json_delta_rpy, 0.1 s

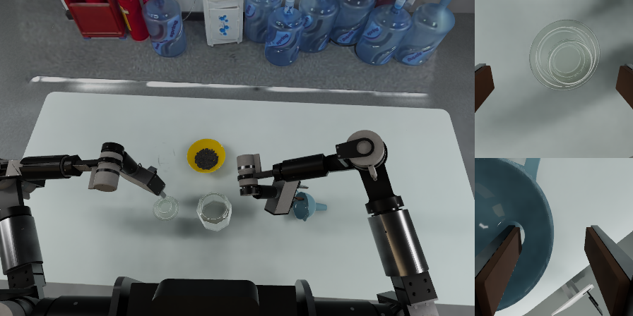R 419 -280 93, 25 -68 -69, 78 -27 56, 38. L 402 240 139, -2 -14 -99, -46 -88 13, 74. Camera 30 -46 1162, 44 0 -90, 2 -100 1

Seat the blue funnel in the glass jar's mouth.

{"right": {"position": {"x": 1.3, "y": -4.5, "z": -4.3}, "grip": 0.35}, "left": {"position": {"x": 14.6, "y": 12.5, "z": 15.7}, "rotation": {"roll": -4.1, "pitch": 0.7, "yaw": 3.5}}}
